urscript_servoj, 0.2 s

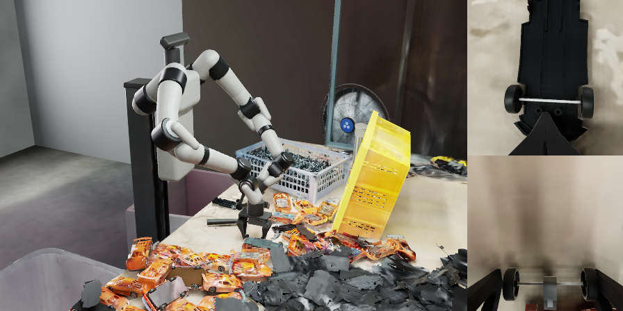R joints -38 52 -69 -105 -19 45 -56, 379 -227 15, -1 -8 -100, 100 -2 -1, 67. L joints -37 20 -68 -65 -21 -60 -75, 254 7 15, -63 -17 -76, -4 98 -19, 0. Camera 806 -1664 864, -31 89 -34, 94 33 0
servoj([-0.6695, 0.9147, -1.1983, -1.8276, -0.3278, 0.7917, -0.9695]) # right
rq_move(65) # right
servoj([-0.6484, 0.3506, -1.1892, -1.1292, -0.3661, -1.0468, -1.3139]) # left
rq_move(255) # left

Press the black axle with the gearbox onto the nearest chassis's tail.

servoj([-0.6741, 0.9107, -1.1992, -1.8232, -0.3325, 0.7838, -0.9756]) # right
rq_move(118) # right
servoj([-0.6438, 0.3477, -1.1881, -1.1186, -0.3802, -1.0435, -1.3151]) # left
